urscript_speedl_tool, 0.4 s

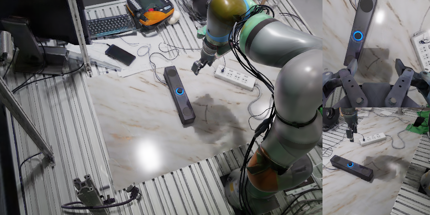R 277 1098 773, -3 100 4, 78 0 62, 80. Camera 1330, 7 89 46, 100 -8 0

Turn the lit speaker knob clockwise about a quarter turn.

speedl(in_tool([0.068, -0.129, 0.198, 0.02, -0.05, -1.46]), a=5)
rq_move(109)
